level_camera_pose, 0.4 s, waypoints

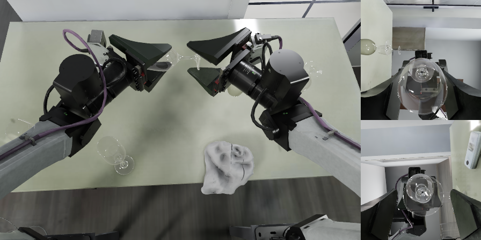R 40 465 332, -72 8 69, 4 100 -7, 82. L -28 463 334, 64 6 76, 4 -100 5, 55. Camera 718, 2 93 37, 100 -2 0
R510616333428508569504600493082 L493616334564506576504400505055

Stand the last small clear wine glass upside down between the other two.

R509611335430501571500600499082 L492611333564500577500400501015
